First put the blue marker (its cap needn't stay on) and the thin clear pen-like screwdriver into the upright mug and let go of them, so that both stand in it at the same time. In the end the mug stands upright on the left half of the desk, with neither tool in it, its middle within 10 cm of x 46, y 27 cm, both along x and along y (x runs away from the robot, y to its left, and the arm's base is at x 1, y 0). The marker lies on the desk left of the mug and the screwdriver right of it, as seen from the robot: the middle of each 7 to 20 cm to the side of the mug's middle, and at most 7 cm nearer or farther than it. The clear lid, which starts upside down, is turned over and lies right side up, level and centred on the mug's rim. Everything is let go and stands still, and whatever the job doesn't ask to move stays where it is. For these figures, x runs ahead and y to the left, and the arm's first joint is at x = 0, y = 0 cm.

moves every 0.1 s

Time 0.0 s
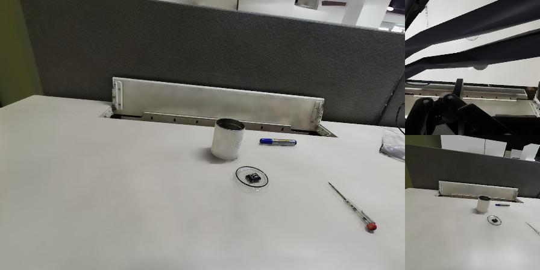C527 R542446336489599512401491487088e556383208

R510522498499500499464
R519544496498500499464
R529564495498500498465
R536575494498500497480
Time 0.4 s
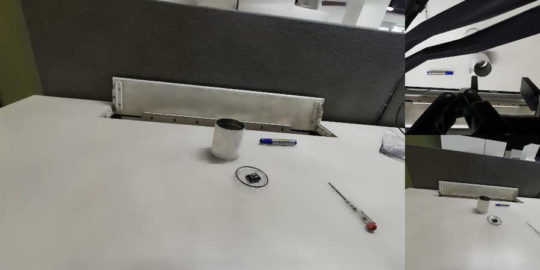C527 R545457335489599510401490487054e557383208

R540577493499500496500
R539575492499500496500
R538572492499500496500
R538571493499500496500
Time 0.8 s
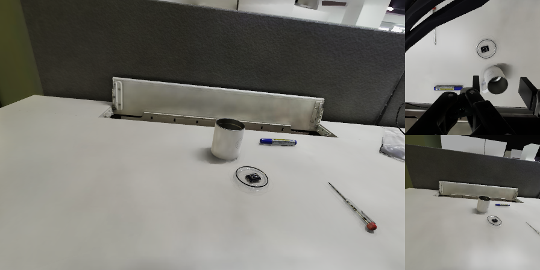C527 R555481332491599507401492488052e557382212

R538571494498499495500
R538572494498499495500
R538573495498499495500
R538573495498499496500
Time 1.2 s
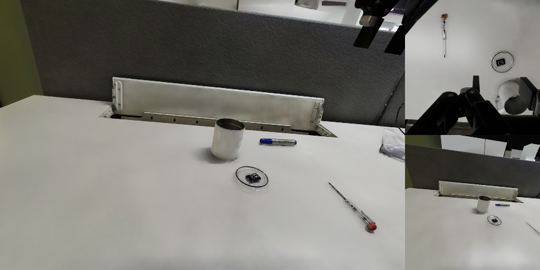C527 R564499330494600505401494488052e557381220

R538574495498499496500
R538574495497499496500
R537575495497499496500
R536576495497499496500
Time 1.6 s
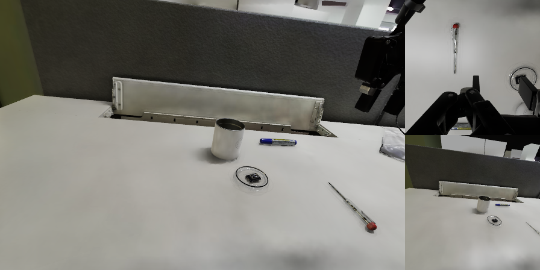C527 R575524328497600503401497488052e559382240

R535576495497500496500
R533577495497500497500
R530574497
R528571500
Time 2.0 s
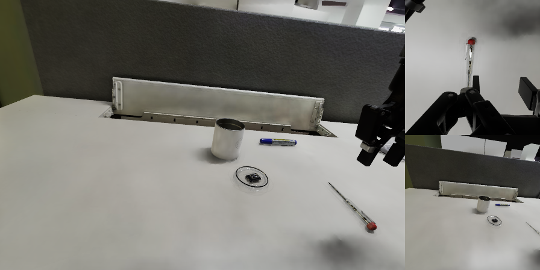C527 R584546324500600500401500487052e561388262

R523563503
R518557505
R514547506
R511539506
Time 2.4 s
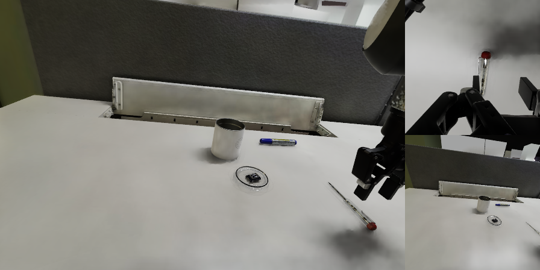C527 R590563323501600498401501487052e566399278

R507527506
R505519506
R502510506
R501504505
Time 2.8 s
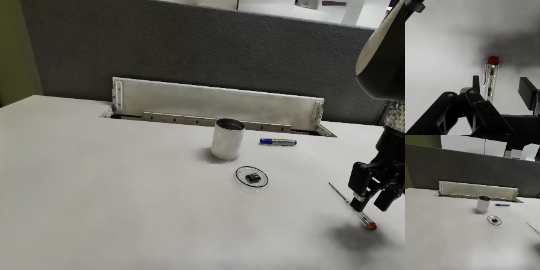C527 R591570324501600498401500487052e570404284

R500500505
R500498504
R500498503
R500498503
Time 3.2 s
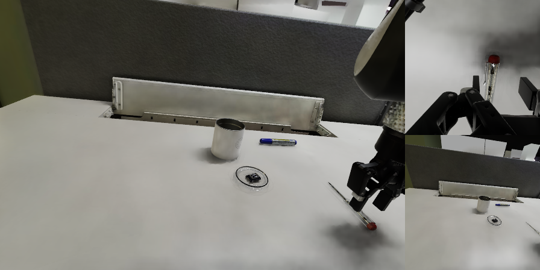C527 R591570324501600498401500487052e570404284

R500499502
R501499502
hold
hold
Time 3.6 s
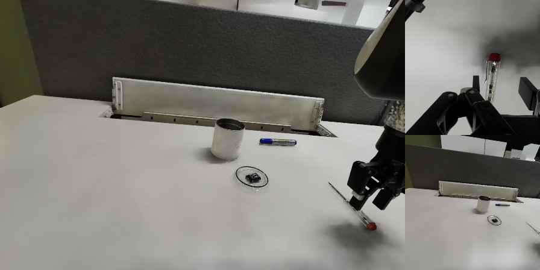C527 R591570325500600500401500488052e571404284

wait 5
R500502499
R500505498
R501506498
R501509497501501500500
R502512497
R502512496
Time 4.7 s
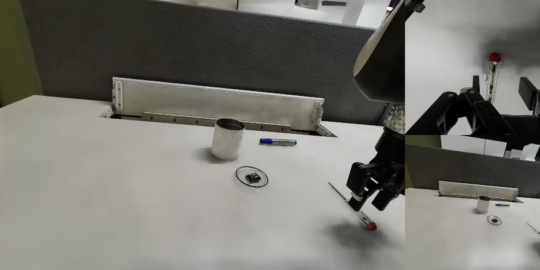C527 R591571325500600501401500489052e572405284

R502513496
R501513497
R501512498
R501513499500501500500
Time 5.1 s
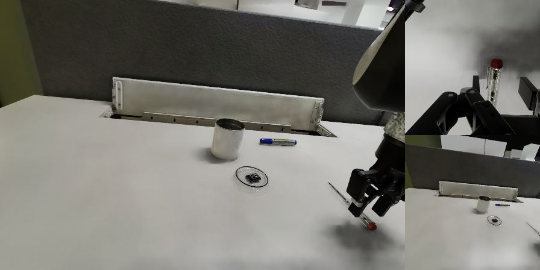C527 R592573324500600501401500489052e573407286

R501513500
R502513500
R501513500
R501514501
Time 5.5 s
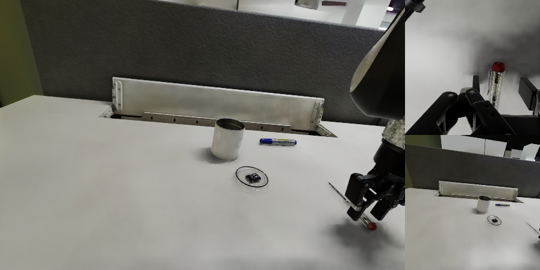C527 R592576323500600501401500489052e574409288

R501513501
R501513501
R501514501
R500513500
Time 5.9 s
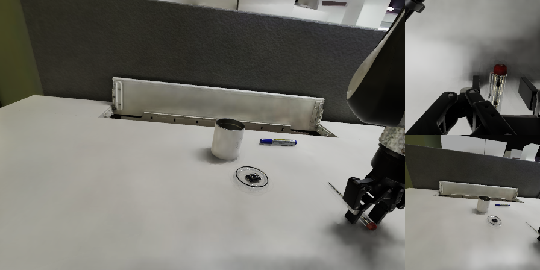C527 R592578323500600501401500490052e575411289

R500513500
R500514500
R500500500
hold
hold
hold
R500503499
R499506498
R499508498
R499511498
R500500500
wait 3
R500500500500500500460
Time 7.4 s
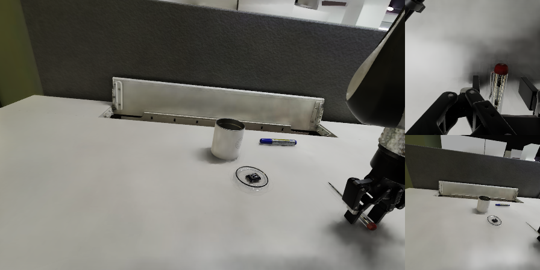C527 R592578324500600501401500490052e575411289

R500500499500500500460
R500500499500500500460
R500500496499500500464
R499499495499500500480
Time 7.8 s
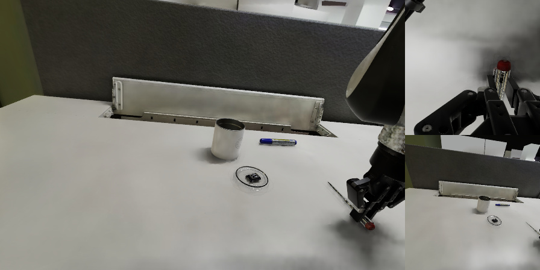C527 R592577325500600502401500489018e575411289

R499498495499500500482
R499498495499500500482
R499498495499500500482
R499498495
R499498495
R499498495
R499498495
R499492494
R499486494498500500490
R492470500493506500490
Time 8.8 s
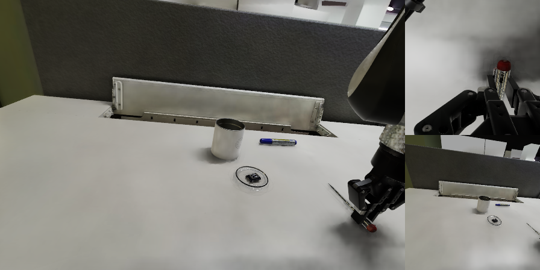C527 R592577323499600499401499490018e573409288

R486455507489512499490
R477445518486518499490
R468441527486520499490
R463445531485521500490
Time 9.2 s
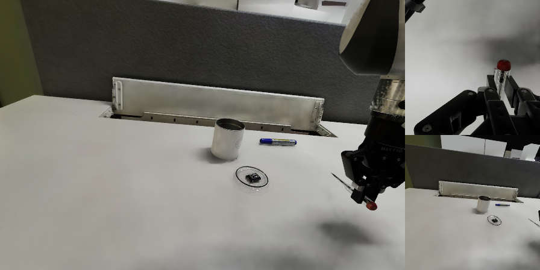C527 R584563325497599484400498506018e560401282

R467452530485521500490
R472458530484520500490
R476463531484520500490
R477466533484520501490
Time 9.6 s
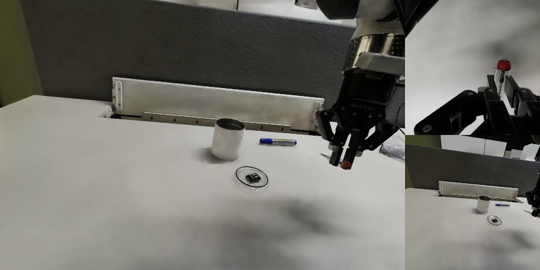C527 R571548331488594468404497527018e554397277

R475468535484520502490
R471471538484521503490
R468475540484521504490
R465480542485521505490
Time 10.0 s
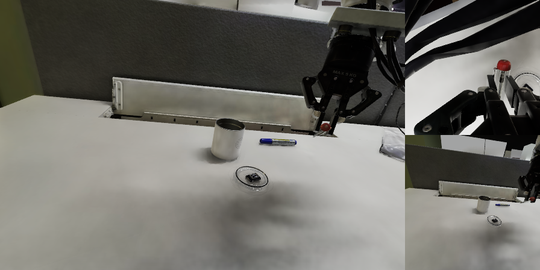C527 R560535338475587457411497546018e554399279

R464484542485521505490
R464486543485521506490
R464486543485521507490
R464486544485521509490
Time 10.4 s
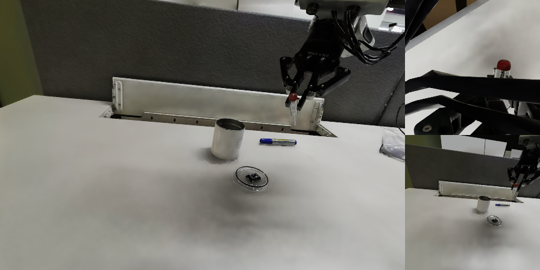C527 R548527346460578452421498561018e553403285

R464487544486521510490
R463489544486521510490
R463490544487522511490
R461492544487521511490
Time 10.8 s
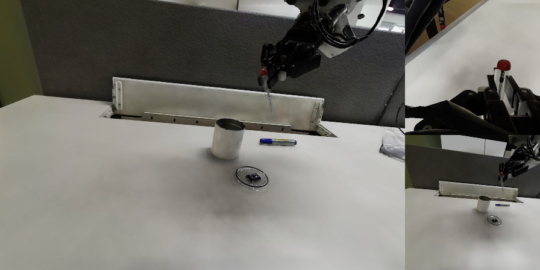C527 R533519357438564454438497578018e556410291

R460494543488521512490
R461499542489520512490
R463503540489519512490
R469510535491517511490
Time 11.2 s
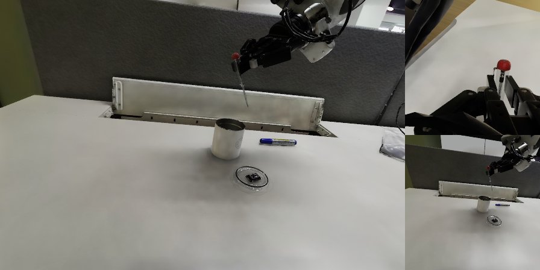C527 R519515367422550462455497589018e558415295

R474516532492515510490
R481520527493513508490
R486522526494512506490
R491521523495510504490
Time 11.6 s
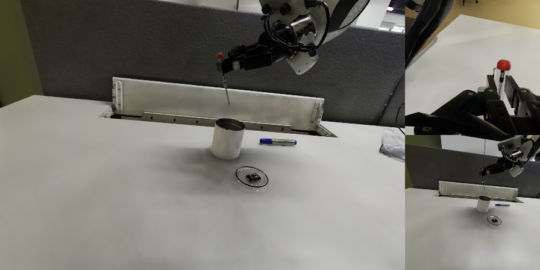C527 R512517371414539468465498594018e558420298

R494519521496508502490
R498515518497506500490
R501513516497505499490
R503512514498504499490
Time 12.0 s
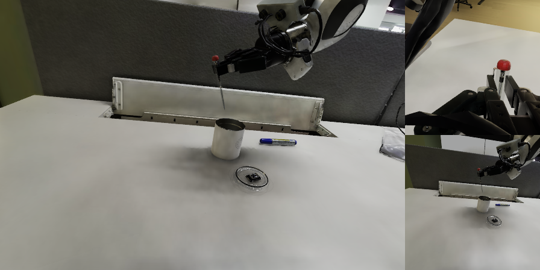C527 R510519373412537471468498595018e559421299

R503512514498504499490
R503512513498504499490
R503512513498504498490
R503511511498503499490
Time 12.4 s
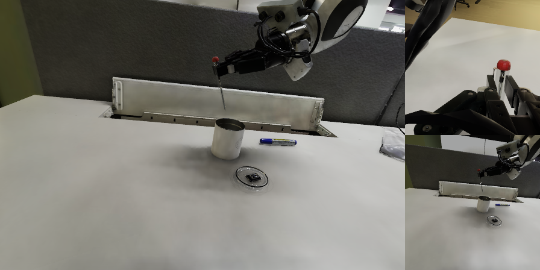C527 R510520375411537472470499595018e559422299

R502509507
R501505504
R500502502
hold
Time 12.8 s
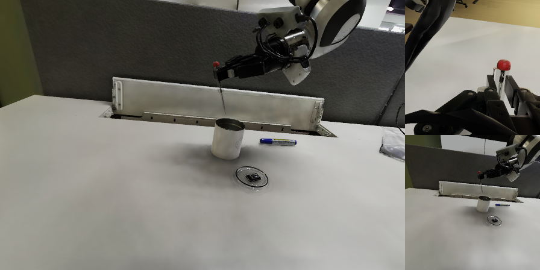C527 R511522376411537473471500596018e560425301

R499497499
R499497498
R500498498
R500498497
R500498497
R500498497
R500498497
R500498497
R500499497
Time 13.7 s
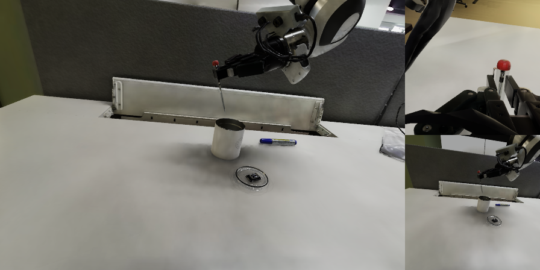C527 R511522377411537473471500596018e560425301

R500499497
R500500496
R500500497
R500501497
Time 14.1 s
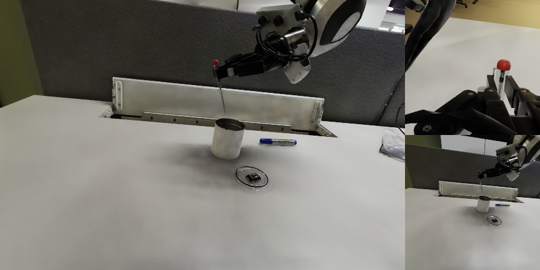C527 R511521376411537473471500596018e560424300

hold
hold
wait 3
R504512495
R508524490501499499490
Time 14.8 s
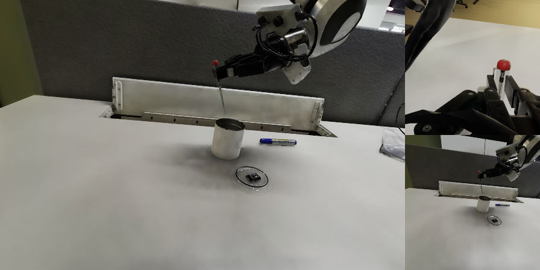C527 R511522375411537473471501596018e560424300

R511537492
R513547495
R511544499
R511545503
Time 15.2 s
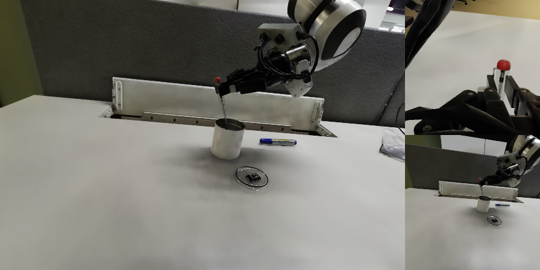C527 R513532372411538474472502596018e561428302

R511541507
R512537510
R511531510
R510528509
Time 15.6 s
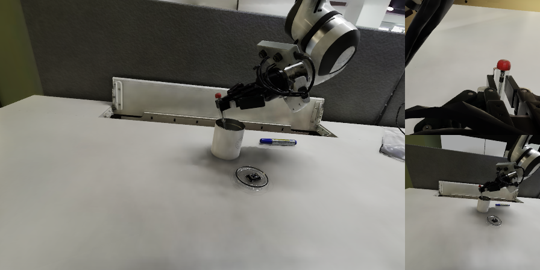C527 R515540373411538474472502596018e562433304

R509525508
R507522507
R507519506
R506518506
